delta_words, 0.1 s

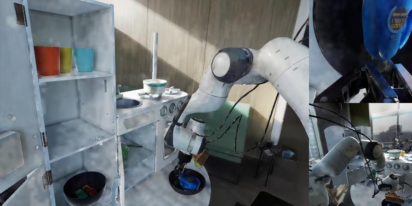R 154 630 840, -18 98 10, -55 -2 -84, 23. Camera 677, 1 26 96, 100 -4 0

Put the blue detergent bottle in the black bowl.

R tipaway 0 open 14
